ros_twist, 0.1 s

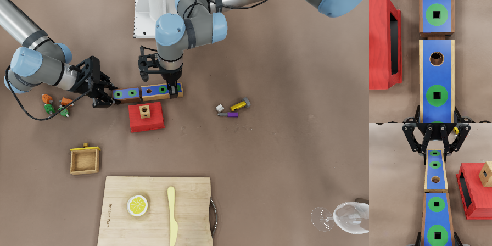R 399 -182 19, -7 64 -77, 99 11 0, 49. L 378 14 17, 0 1 -100, -99 -11 0, 49. Camera 848 10 803, -39 5 -92, 5 100 4

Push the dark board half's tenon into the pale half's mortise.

right_twist: {linear: {x: -0.001, y: 0.008, z: -0.001}, angular: {x: 0.00, y: 0.00, z: 0.00}}
right_gripper: {position: 0.008}
left_twist: {linear: {x: 0.000, y: 0.000, z: 0.000}, angular: {x: 0.00, y: 0.00, z: 0.00}}
left_gripper: {position: 0.009}
